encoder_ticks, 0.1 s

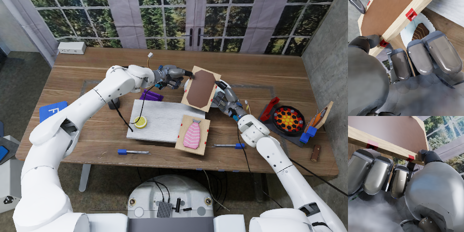R joints -61 -48 -12 -111 91 -8 -17, 612 -202 222, 62 70 35, -44 -6 90, 8, tips -49 -152 232, -50 -168 231, -25 -143 134, -4 -144 128, 9 -151 122. L joints -1 32 63 -88 -63 40 4, 630 -103 233, -24 -93 -27, 55 10 -83, 8, tips -76 150 218, -74 165 218, -40 140 131, -21 144 128, -4 149 121. Camera -2 -2 986, 50 -2 -86, -1 -100 1
1353,1502,1913,782,3087,1954,1853,8,-49,-152,232,-50,-168,231,-25,-143,134,-4,-144,128,9,-151,122,2035,2413,2761,1052,1332,2502,2092,8,-76,150,218,-74,165,218,-40,140,131,-21,144,128,-4,149,121

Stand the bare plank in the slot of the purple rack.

1353,1502,1913,782,3087,1954,1853,38,-57,-138,237,-56,-181,236,-25,-143,134,-4,-144,128,9,-151,122,2035,2413,2761,1052,1332,2502,2092,0,-76,150,218,-74,165,218,-40,140,131,-21,144,128,-4,149,121
